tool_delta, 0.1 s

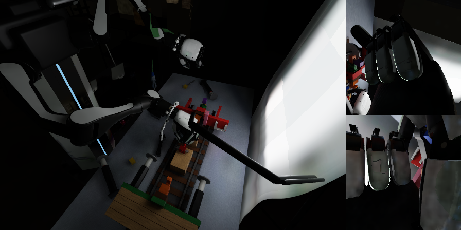R 58 603 406, 27 95 12, -88 20 42, 20, tips 39 92 67, 40 46 71, 23 74 8, 39 72 -5, 53 72 -17. L 111 450 789, 17 98 -8, 91 -19 -37, 32, tips 27 -102 74, 31 -43 75, 20 -74 9, 32 -73 -5, 47 -73 -20. Camera 679, 0 73 68, 100 0 0

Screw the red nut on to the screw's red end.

R501495500500500500480t500501500i500500500m500500500r500500500l500500500 L500500500500500500505t500501500i500499500l500500500
